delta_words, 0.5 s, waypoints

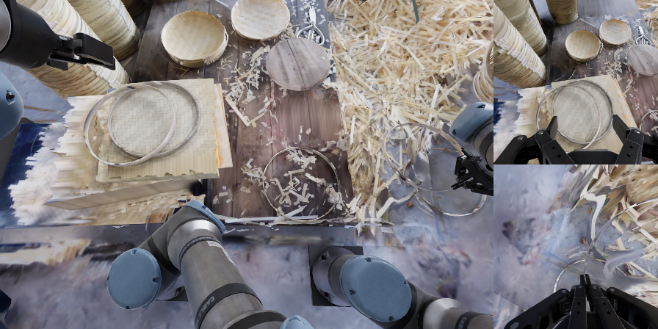R 614 668 173, -1 99 -16, -37 14 92, 4. L -292 325 316, 3 88 48, 100 -2 -4, 87. Camera 821, -2 94 34, 100 2 0

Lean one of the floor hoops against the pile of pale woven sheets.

R left 165 up 94 away 48 tipnear 12 cw 17 tipleft 6 close 4 L right 0
